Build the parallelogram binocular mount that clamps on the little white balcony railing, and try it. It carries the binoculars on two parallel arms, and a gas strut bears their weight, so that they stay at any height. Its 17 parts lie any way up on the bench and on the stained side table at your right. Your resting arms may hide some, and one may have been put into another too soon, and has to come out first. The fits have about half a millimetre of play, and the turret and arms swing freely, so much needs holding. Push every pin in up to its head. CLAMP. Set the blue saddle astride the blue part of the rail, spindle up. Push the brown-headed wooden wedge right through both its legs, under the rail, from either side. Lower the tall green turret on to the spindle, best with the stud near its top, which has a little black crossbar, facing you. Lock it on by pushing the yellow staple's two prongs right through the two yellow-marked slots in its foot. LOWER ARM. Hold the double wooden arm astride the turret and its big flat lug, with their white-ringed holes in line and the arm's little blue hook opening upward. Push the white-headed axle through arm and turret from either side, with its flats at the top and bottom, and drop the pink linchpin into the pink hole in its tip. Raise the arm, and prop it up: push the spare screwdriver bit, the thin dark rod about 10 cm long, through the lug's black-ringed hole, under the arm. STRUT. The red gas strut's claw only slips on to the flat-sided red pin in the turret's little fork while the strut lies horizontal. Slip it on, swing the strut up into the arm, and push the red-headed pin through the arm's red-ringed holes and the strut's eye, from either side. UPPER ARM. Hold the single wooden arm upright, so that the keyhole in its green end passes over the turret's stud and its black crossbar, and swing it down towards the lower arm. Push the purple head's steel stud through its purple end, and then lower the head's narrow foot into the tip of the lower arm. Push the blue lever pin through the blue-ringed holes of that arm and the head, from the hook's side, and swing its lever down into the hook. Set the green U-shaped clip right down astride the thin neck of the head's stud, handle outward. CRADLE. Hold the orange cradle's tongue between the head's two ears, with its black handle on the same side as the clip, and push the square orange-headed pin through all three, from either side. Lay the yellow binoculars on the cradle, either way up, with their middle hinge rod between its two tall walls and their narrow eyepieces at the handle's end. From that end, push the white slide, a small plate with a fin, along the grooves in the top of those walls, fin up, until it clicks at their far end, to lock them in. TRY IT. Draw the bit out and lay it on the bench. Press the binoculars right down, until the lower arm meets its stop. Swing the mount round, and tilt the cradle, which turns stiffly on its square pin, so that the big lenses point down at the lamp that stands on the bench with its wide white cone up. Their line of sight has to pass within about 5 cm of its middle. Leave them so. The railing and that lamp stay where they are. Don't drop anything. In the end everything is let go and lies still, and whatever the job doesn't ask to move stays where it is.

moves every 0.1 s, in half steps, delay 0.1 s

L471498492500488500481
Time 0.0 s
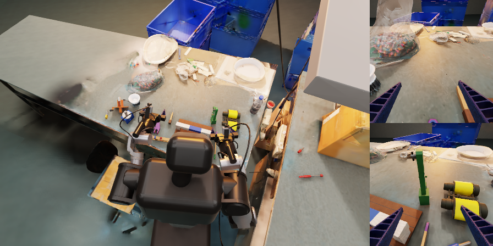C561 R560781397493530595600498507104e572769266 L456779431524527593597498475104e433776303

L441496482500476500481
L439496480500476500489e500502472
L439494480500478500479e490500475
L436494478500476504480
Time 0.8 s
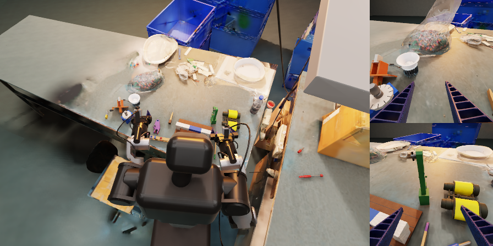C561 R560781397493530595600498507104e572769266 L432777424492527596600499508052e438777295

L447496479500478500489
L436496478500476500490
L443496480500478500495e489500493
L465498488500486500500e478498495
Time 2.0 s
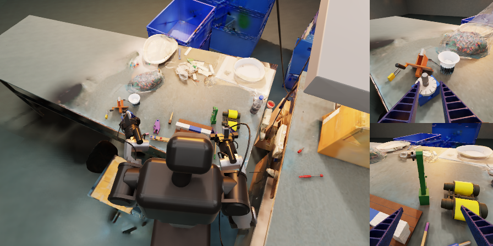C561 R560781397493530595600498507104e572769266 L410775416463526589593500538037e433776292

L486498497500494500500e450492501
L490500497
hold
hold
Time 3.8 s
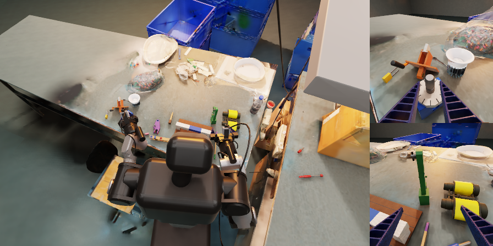C561 R560781397493530595600498507104e572769266 L403786425460526588591500541037e419773299

L495506512
L496502506
hold
hold
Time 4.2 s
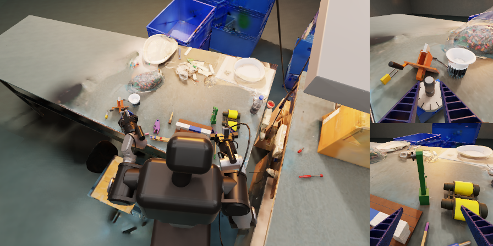C561 R560781397493530595600498507104e572769266 L403787427460526588591500541037e419772301

hold
L498500502502500498464
L500500502502500498464
L500502500500500500479
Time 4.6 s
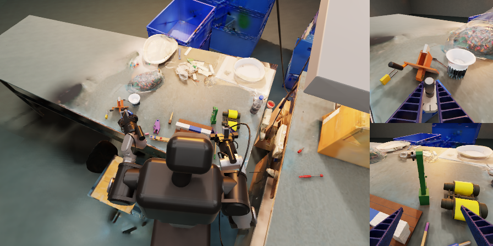C561 R560781397493530595600498507104e572769266 L402787427461526588591500541020e419772301

L500502500500500500484
L500502500500500500484
L500502500500500500484
L500480500
L500456500
L500436502
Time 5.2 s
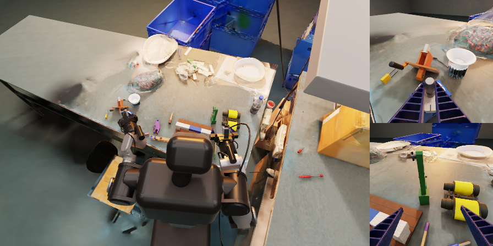C561 R560781397493530595600498507104e572769266 L402786427460527588591500541018e418772301

L502430504
L500456502
L500478504
L500490502
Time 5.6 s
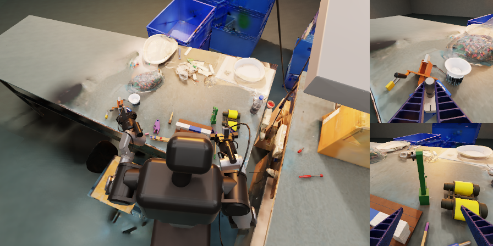C561 R560781397493530595600498507104e572769266 L403777427461527588591500541018e416771303

L500490502
L500492502
L500490502
L500492502
L500494500
hold
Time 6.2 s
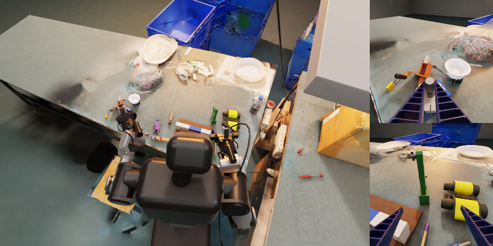C561 R560781397493530595600498507104e572769266 L403776427461526588591500541018e416771303

hold
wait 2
L528492494500508500490
L557484488500516500490
L571482485500520500490
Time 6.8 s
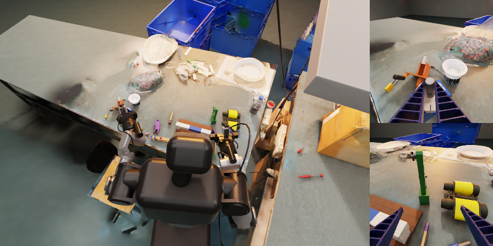C561 R560781397493530595600498507104e572769266 L406774426464526590593500537018e415771303

L569484483498520500490
L569484483498520498490
L571482483500520498490
L569482483500520500490
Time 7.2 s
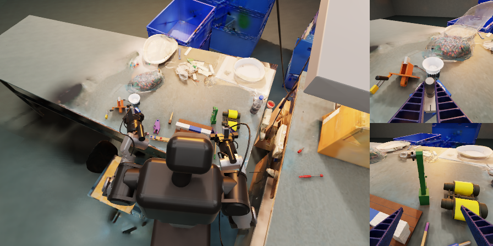C561 R560781397493530595600498507104e572769266 L421770423477526594597500523018e413770300

L571484483500522500490
L569484483500520500490
L571484483500520500490e504502498
L571482483500520498490
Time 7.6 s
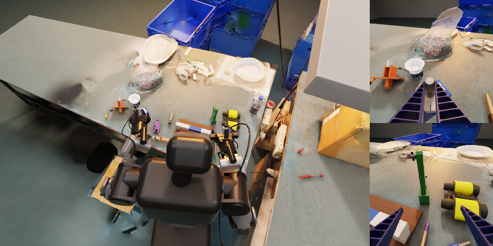C561 R560781397493530595600498507104e572769266 L435766420492526596600500509018e411769299

L571482483500520498490
L571482483500522500490
L571480483500522500490
L569480485500520500490
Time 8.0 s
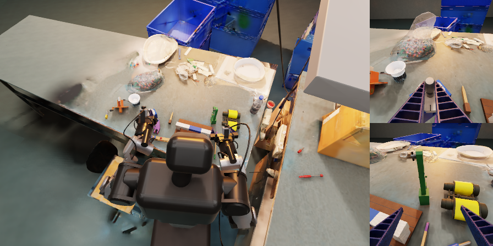C561 R560781397493530595600498507104e572769266 L449763417506526596600500494018e411769300

L573484485500520498490
L573488483500522498490
L573490483500522500490
L573494485500520500490e515506513
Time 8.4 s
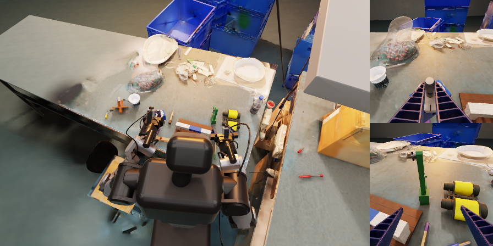C561 R560781397493530595600498507104e572769266 L464760413521526594598500479018e410768304

L575500483500522500490e517506511
L575504483500522498490
L573506483500520498490
L573506483498522500490
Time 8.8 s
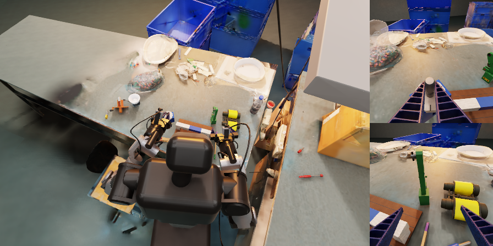C561 R560781397493530595600498507104e572769266 L478760410535525590593500464018e412769306

L575506483498522500490
L573504485500520500490
L575506483500522498490
L573504483500522498490
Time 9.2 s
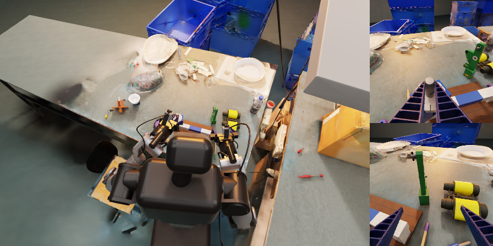C561 R560781397493530595600498507104e572769266 L493761407548526584587500450018e414769311

L571506483500520500490
L573506483500522500490
L575506481498522500490
L542502491500512500490
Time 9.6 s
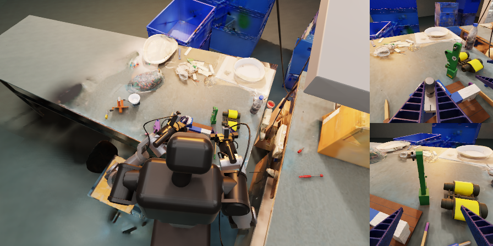C561 R560781397493530595600498507104e572769266 L508762403561526575578500437018e416768316

L538504492500510500490
L543510489498512500490
L545508489498514498490
L536506492500510500490
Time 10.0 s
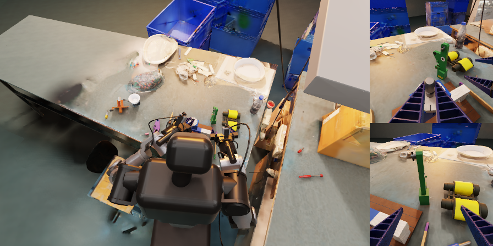C561 R560781397493530595600498507104e572769266 L516763401567526570572500431018e418767320

L528506494500508500490e516504505
L520504495
L508508499
L504516500
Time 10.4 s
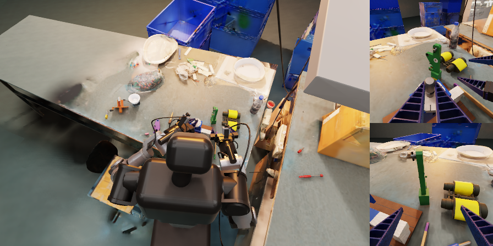C561 R560781397493530595600498507104e572769266 L521763400570525567569500428018e420768321

L504520498
L504518498
L504518498
L504516498
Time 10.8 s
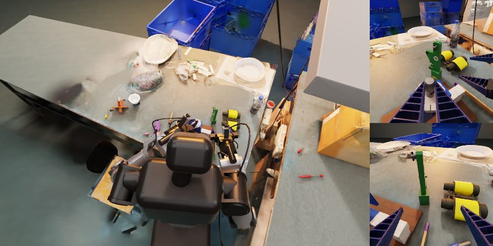C561 R560781397493530595600498507104e572769266 L521766400570525567569500428018e420768320

L504510498
L504504498
L502502498
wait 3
L500508500
L500512500
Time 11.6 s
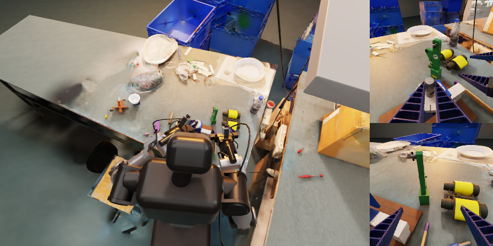C561 R560781397493530595600498507104e572769266 L522768400570525567569499428018e420769319

L500512500
L500512500
L500514500
L498510500
